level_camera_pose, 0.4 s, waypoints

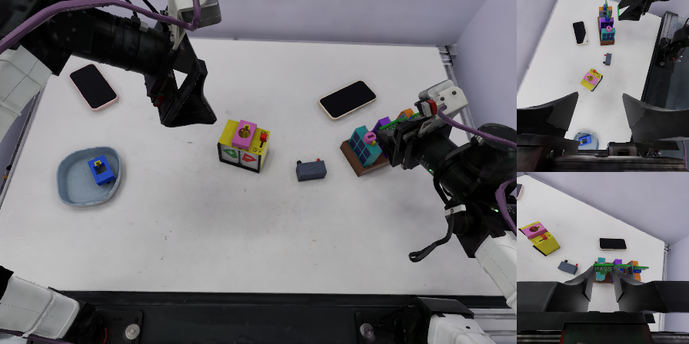R 268 509 344, -37 27 89, 89 -17 43, 39. L -70 392 328, 79 58 20, 29 -5 -96, 95. Camera 698, 3 90 44, 100 -3 0
R567627336463527589589483543039 L483598332579558520529495404095

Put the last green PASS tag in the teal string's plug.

R566627343461494592592497539000 L483598332579558521529495404095
